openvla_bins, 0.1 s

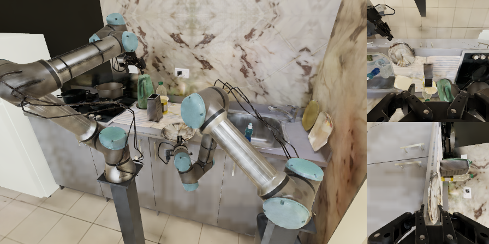R -24 126 1191, -6 -19 98, -2 -98 -19, 35. L -273 -280 1130, 10 58 81, -96 -15 23, 87. Camera 705, 0 -88 -48

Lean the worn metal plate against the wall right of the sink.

128 128 128 128 128 128 101 128 128 128 128 128 128 254
